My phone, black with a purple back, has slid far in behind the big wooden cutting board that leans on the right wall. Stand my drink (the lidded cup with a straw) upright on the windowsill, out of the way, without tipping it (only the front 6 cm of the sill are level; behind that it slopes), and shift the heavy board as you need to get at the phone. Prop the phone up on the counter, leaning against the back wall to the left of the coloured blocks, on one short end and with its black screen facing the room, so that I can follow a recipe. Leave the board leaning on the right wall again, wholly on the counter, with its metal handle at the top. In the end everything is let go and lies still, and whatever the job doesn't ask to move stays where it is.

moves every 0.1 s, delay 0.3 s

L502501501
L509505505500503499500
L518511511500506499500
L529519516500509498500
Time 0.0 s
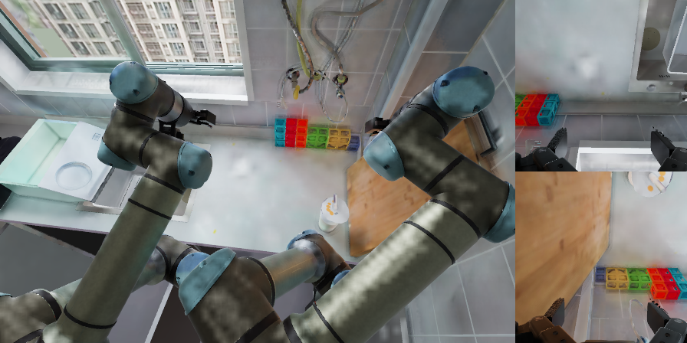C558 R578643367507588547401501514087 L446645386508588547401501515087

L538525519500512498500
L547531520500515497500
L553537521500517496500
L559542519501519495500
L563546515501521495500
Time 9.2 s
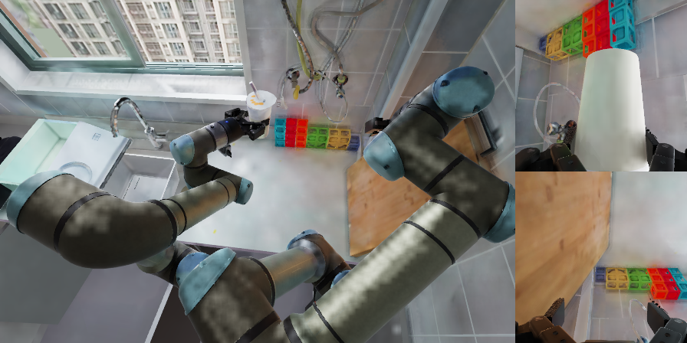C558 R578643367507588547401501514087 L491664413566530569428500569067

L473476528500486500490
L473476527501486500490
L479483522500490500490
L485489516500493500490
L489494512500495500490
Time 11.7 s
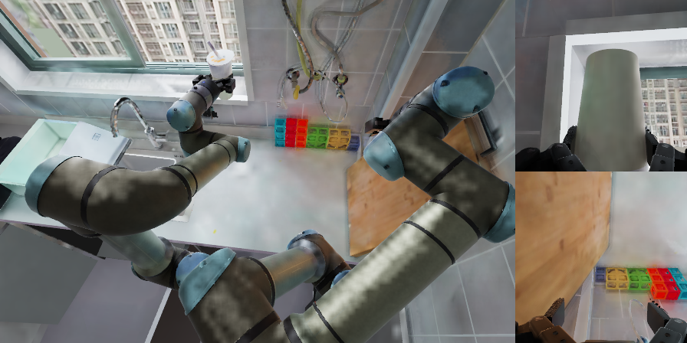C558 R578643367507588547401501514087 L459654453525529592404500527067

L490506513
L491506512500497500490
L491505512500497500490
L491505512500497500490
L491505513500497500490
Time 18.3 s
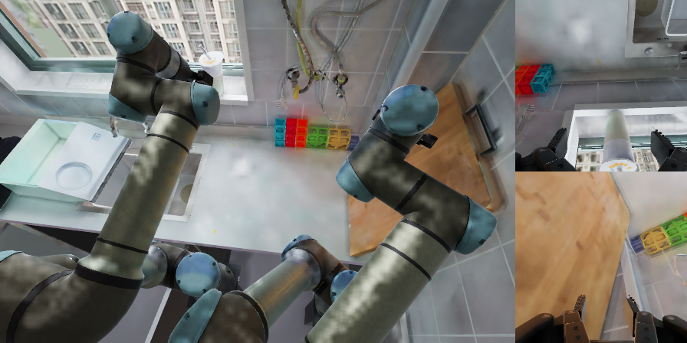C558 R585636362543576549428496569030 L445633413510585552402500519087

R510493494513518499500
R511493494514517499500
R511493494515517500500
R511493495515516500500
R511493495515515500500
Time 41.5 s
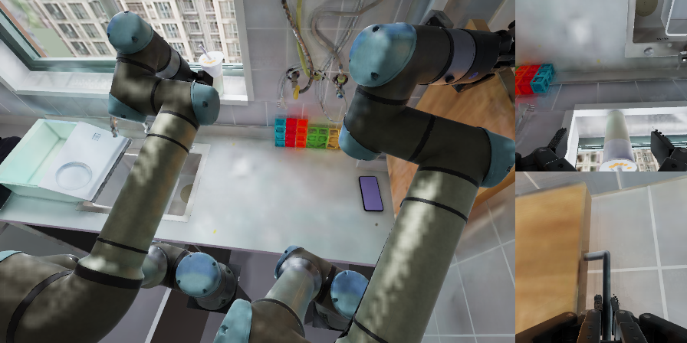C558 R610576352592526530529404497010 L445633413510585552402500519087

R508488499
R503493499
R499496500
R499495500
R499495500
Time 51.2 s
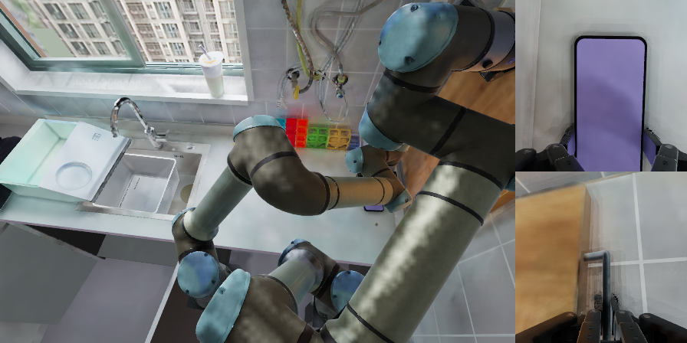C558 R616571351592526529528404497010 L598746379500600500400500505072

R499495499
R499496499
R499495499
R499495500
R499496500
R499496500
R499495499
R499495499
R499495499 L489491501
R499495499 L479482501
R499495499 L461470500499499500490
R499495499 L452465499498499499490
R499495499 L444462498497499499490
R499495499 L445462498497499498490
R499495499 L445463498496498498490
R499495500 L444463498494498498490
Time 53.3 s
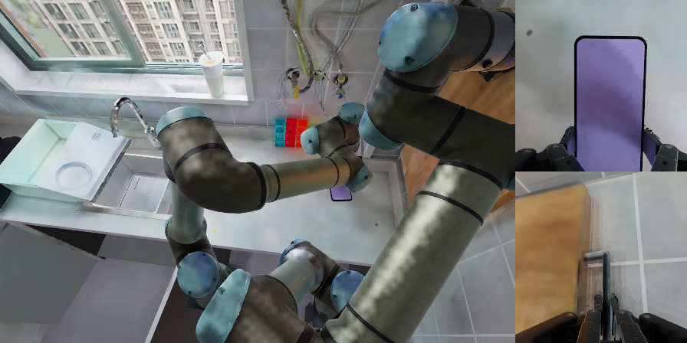C558 R616571351592526529528404497010 L558720379503599489400503500072

R499495499 L444462497486494495490
R499495499 L445463497483493495490
R499495499 L447463497482493494490
R499495499 L452465497481492494490
R499495499 L456468497481492494490
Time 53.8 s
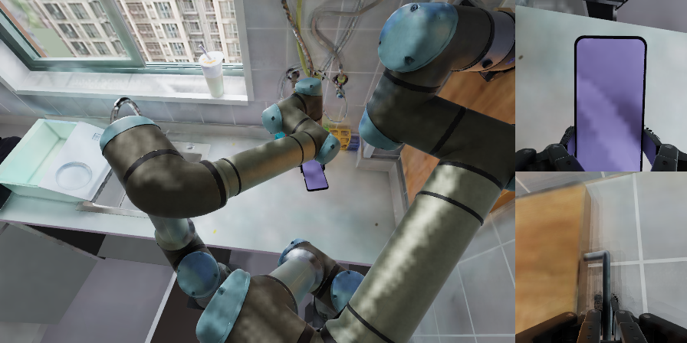C558 R616571351592526529528404497010 L533703378510594469401507490072

R499495499 L462472498480492494490
R499495500 L465474499480492494490
R499495500 L467476498481492494490
R499495499 L467476498481492494490
R499495499 L467476498481492494490
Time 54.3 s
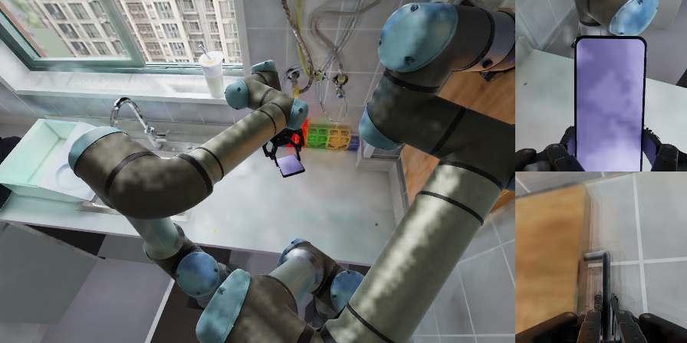C558 R616571351592526529528404497010 L512689377523579443404510475072

R499495499 L467476499480492494490
R499495500 L467476499481492494490
R499495500 L467476499481492494490
R499495499 L468476499481492494490
R499495499 L468476499480492494490
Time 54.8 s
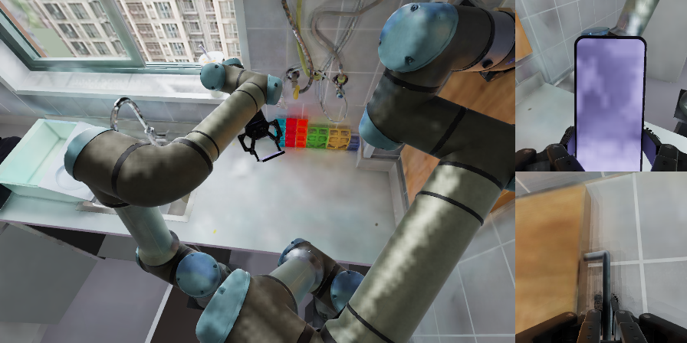C558 R616571351592526529528404497010 L497679376537556425408507460072

R499495499 L474481500484493495490
R499495500 L479485500488494496490
R499495500 L490492500495497498490
R499495500 L495496500
R499495500
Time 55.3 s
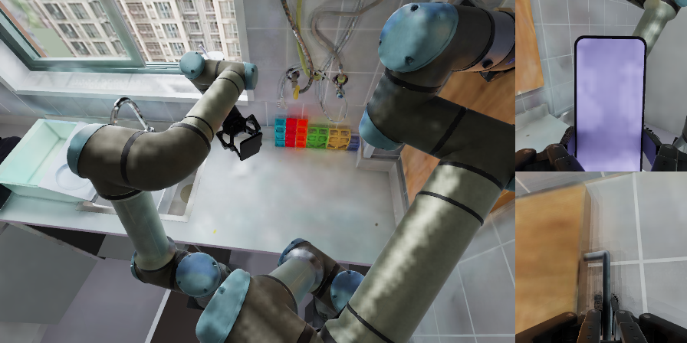C558 R616571351592526529528404497010 L483669375549529418414501449072

R499495499
R499495499
R499495499
R499495500
R499495499
R499495499
R499495499
R499495500
R499495500
R494499500
R490503501
R487507501
R487507501
R487507500
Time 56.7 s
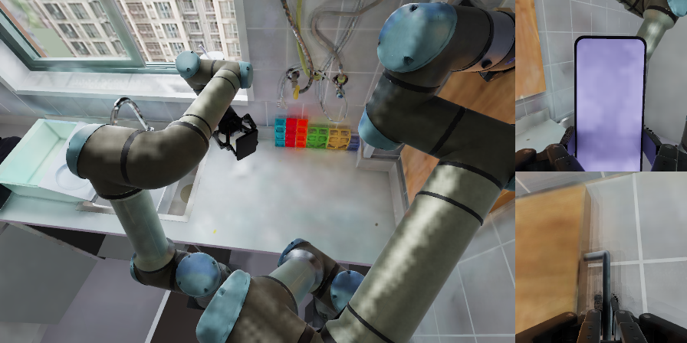C558 R615573351592526529528404497010 L481667376551526418415500447072

R487507501
R487506500
R487506501
R487506501
R487507501
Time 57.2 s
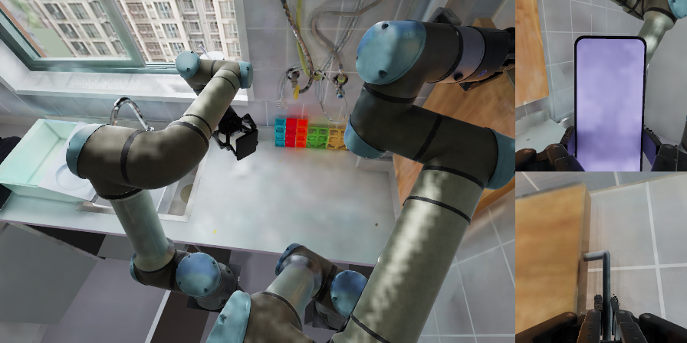C558 R609578352592526529528404497010 L481667376551526418415500447072

R487507501
R487507500
R488507501
R488508500
R488507501
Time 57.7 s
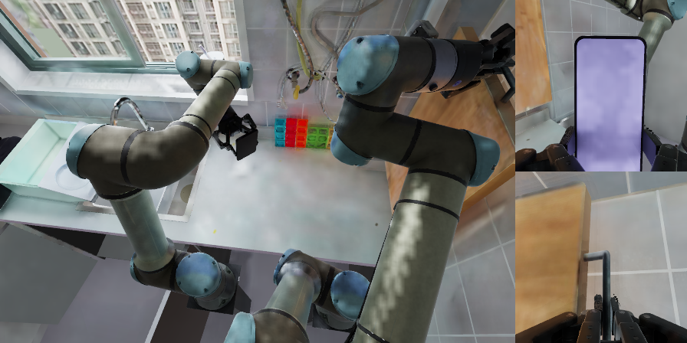C558 R604582353592526529528404497010 L481667376551526418415500447072

R487508501
R487507501
R488509501
R488508501
R488509501
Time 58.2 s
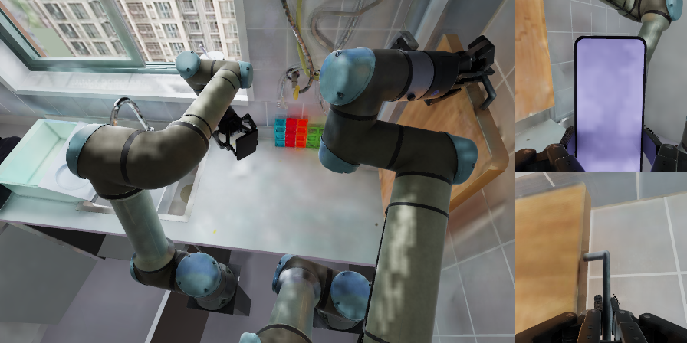C558 R599586353592526530528404497010 L481667376551526418415500447072

R488509502
R488509501
R488509502
R488509501
R488509501
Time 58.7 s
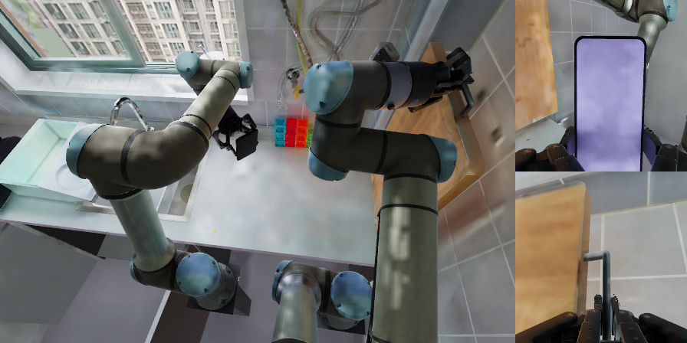C558 R593591354592525530528404497010 L481667376551526418415500447072

R488509501
R488509501
R489509502
R488509501500500501490
R488509502
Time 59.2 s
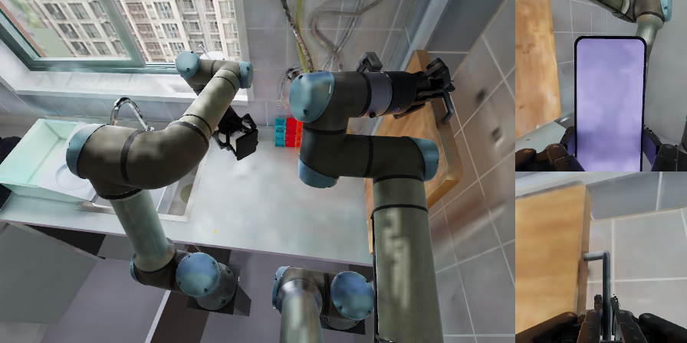C558 R587596355592525530528404497010 L481667376551526418415500447072

R488509501
R489508501
R489510501
R489510501
R490511501
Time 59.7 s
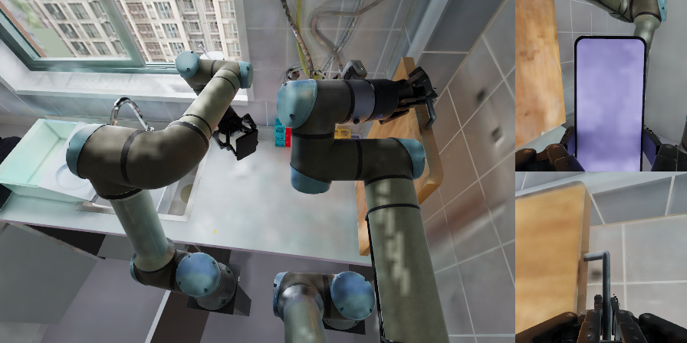C558 R582601356592526530529404497010 L481667376551526418415500447072

R492511501
R494512501
R496513500
R498510500
R500507500
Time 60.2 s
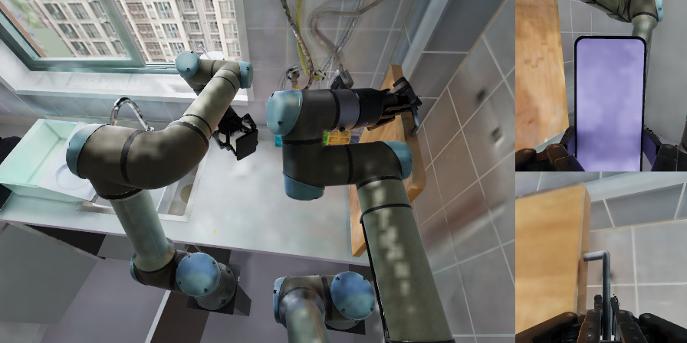C558 R577607356592526530529404497010 L481667376551526418415500447072

R501503499
R501504499
R503504499
R504504499
R510503499
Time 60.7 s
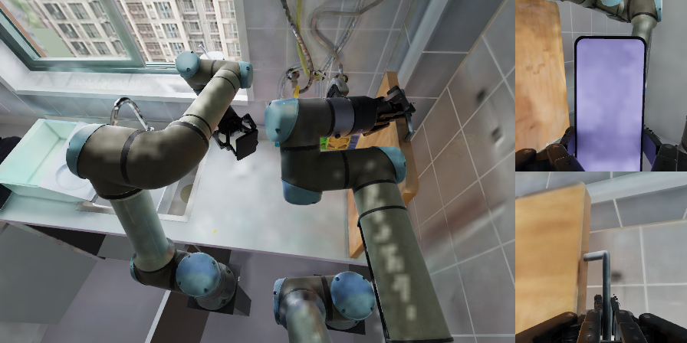C558 R577611356592526530529404497010 L481667376551526418415500447072

R513501499500500499490
R517501498
R514501499
R515501498500500499490
R515501499
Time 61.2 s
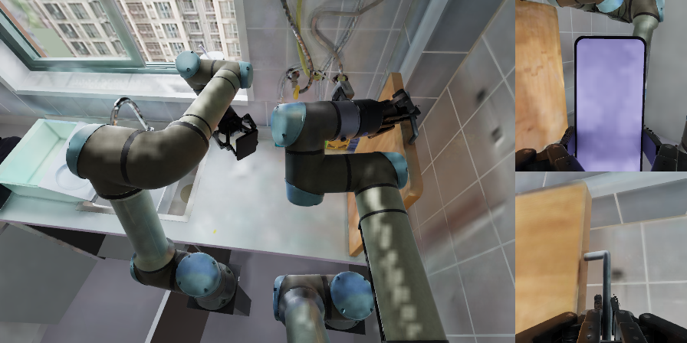C558 R581612356592526530528404497010 L481667376551526418415500447072

R517502498500500498490
R516502499
R516502499
R516502499500500499490
R516502499
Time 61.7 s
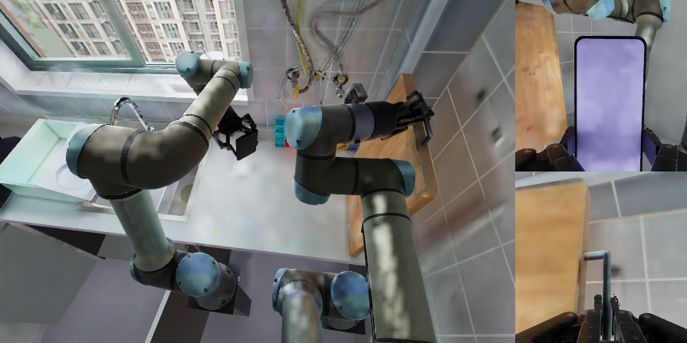C558 R588613355593523529525403497010 L481667376551526418415500447072

R515502499500500498490
R516502499
R516502499499499498490
R517502499
R515502499
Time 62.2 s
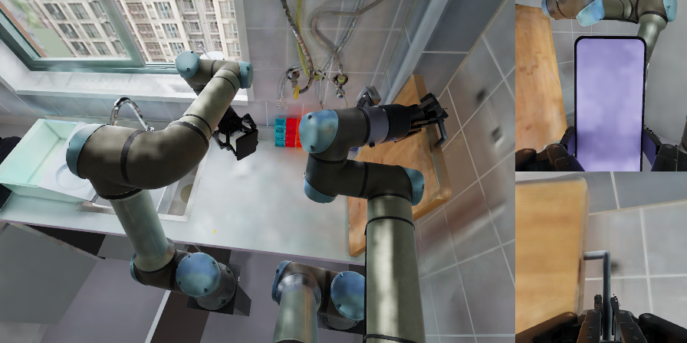C558 R595614354593522529524403497010 L481667376551526418415500447072

R516502499500500499490
R516502499
R516502498500500498490
R516502499
R515503498500500498490
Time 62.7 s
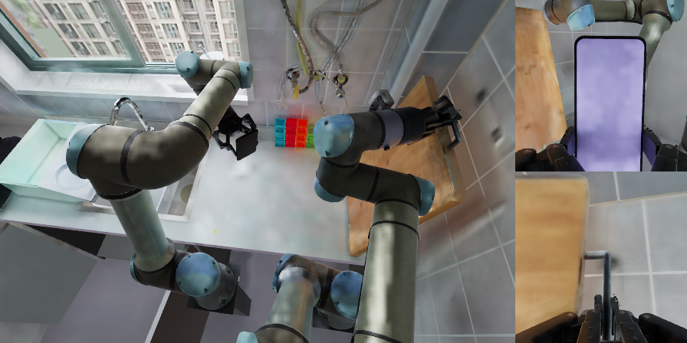C558 R602615353593520529522402498010 L481667376551526418415500447072

R516503499
R516503499
R516503499500499499490
R515503499
R515503499500500498490
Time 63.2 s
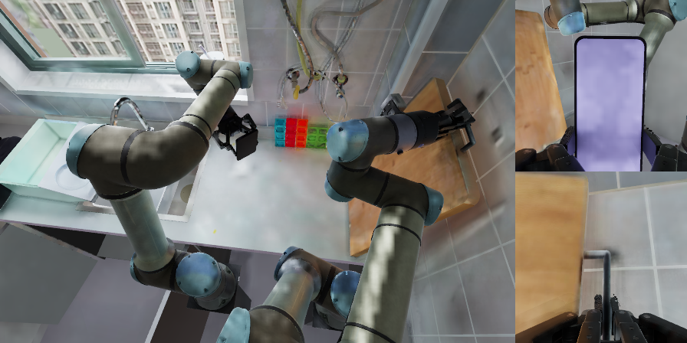C558 R609616351594518529519402498010 L481667376551526418415500447072

R516504499
R511502500
R505501500
hold
R500500501500499499514
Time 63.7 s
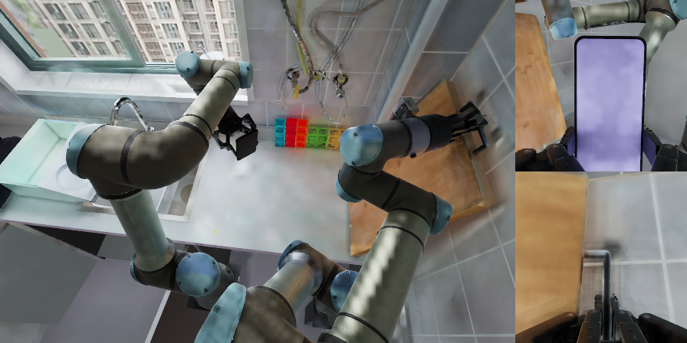C558 R617618350594516529518402498010 L481667376551526418415500447072

R500500501500499499506
R500500501500499499506
hold
hold
hold
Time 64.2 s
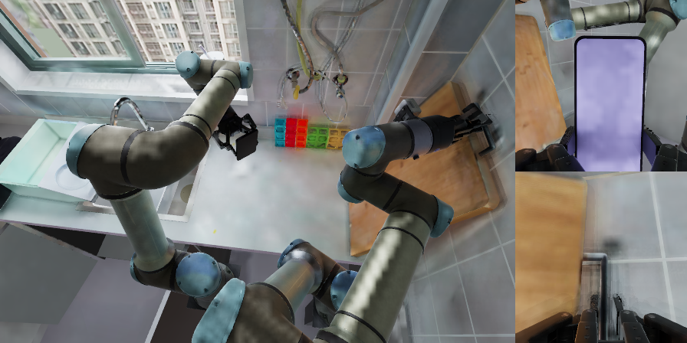C558 R617617350594515529516401498015 L481667376551526418415500447072

hold
hold
hold
hold
hold
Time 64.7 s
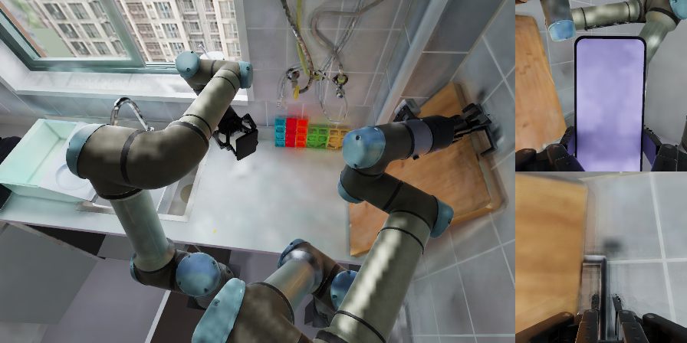C558 R617617351594515530516401498015 L481667376551526418415500447072

R496500499
R491499497
R486497495
R485496494
R479491495
R475485496
R471479497501500500540
R472479496501500500540
R476482497501500500540
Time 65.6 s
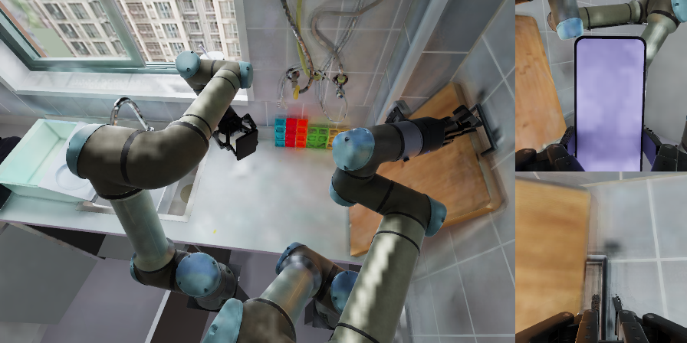C558 R610616349594516530517401499015 L481667376551526418415500447072

R482486497500500500540
R491492499500500500540
R496496499500500500535
R499498499501500500523
R500498499501500500511
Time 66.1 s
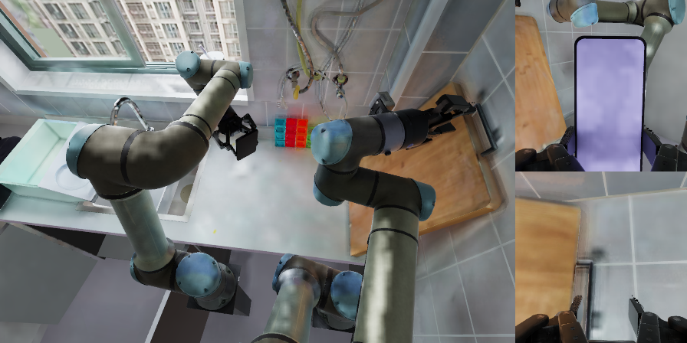C558 R599609348594516530517401499064 L481667376551526418415500447072

R500498500
hold
R499498500
R500498499
R500498499
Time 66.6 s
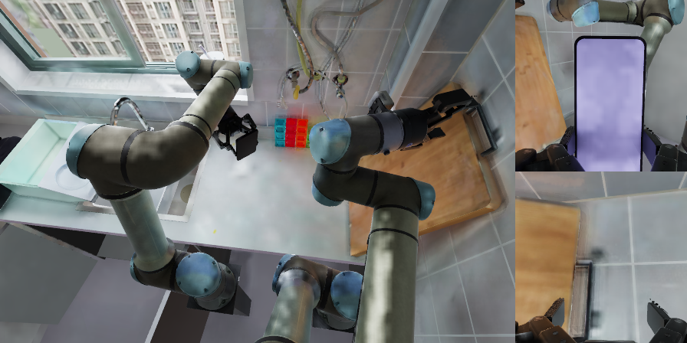C558 R599609348594516530517401498087 L481667376551526418415500447072

R500498499
R499498500
R499498500
hold
hold
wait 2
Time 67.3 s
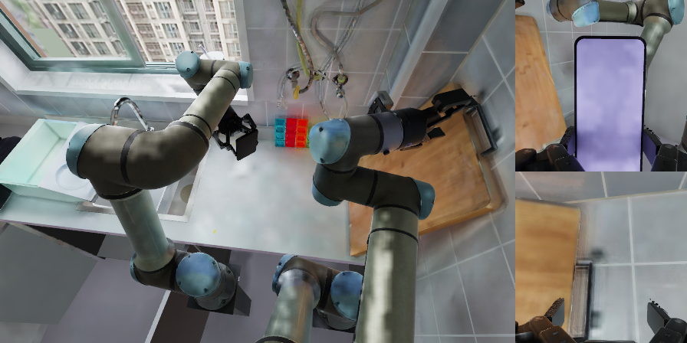C558 R599608348594516530517401498087 L481667376551526418415500447072

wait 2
R499501502
R495505509502496502500
R488512519505492505500
R479519530507486508500
R470526538508483510500
R461530544509479513500
R450535546511477517500
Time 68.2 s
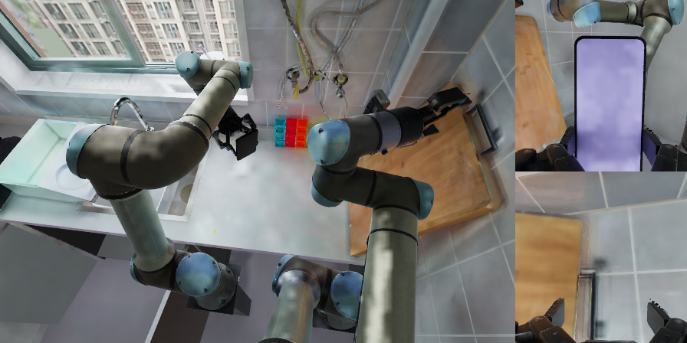C558 R596610352591518536521402495087 L481667376551526418415500447072

R440538546511475521500
R429541543510473524500
R420541538509473526500
R412541530507473528500
R406540521505473530500
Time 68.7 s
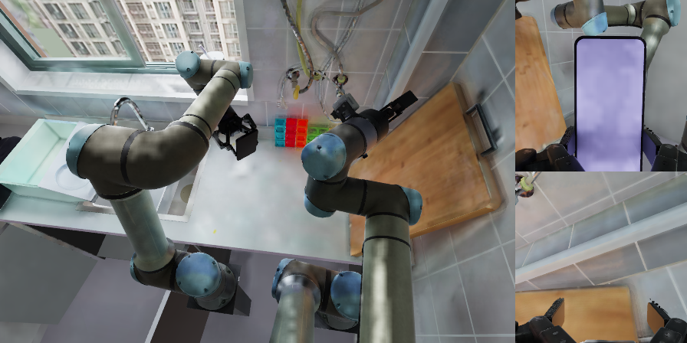C558 R575625373567529568547412492087 L481667376551526418415500447072

R403537510502473532500
R402534500500475532500
R405529490497476531500
R411526483495478530500
R420520477494480528500
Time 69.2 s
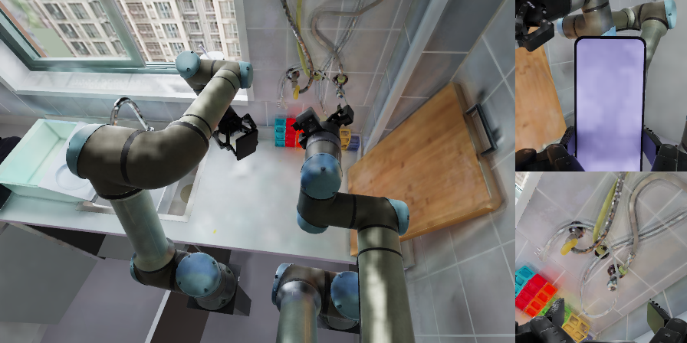C558 R535642384516541590581443512087 L481667376551526418415500447072

R429516474493482525500
R440512473493485521500
R452509475493487517500
R465507479495491512500
R479504487497494507500
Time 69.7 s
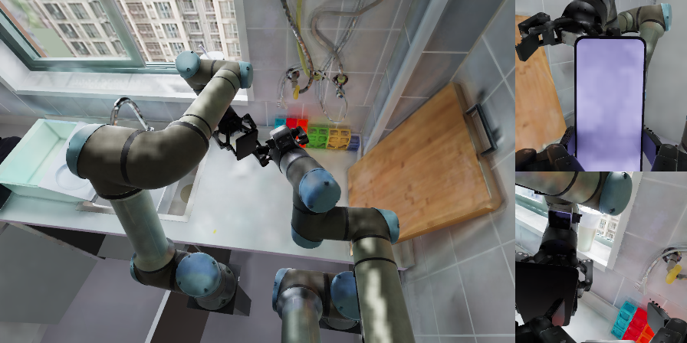C558 R497652377468543584589484543087 L481667376551526418415500447072

R491502494499498503500
R498501498
hold
hold
hold
